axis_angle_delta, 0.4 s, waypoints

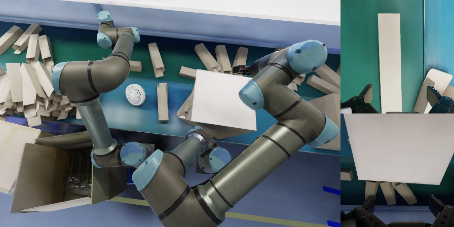R 370 -282 435, 48 -2 -87, 2 100 -1, 88. L 678 449 109, -7 2 -100, -99 9 7, 88. Camera -40 34 972, 34 2 -94, 7 -100 1

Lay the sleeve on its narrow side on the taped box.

left position: 1.6 0.1 -0.4; rotation: -0.21 0.42 0.88 1.2
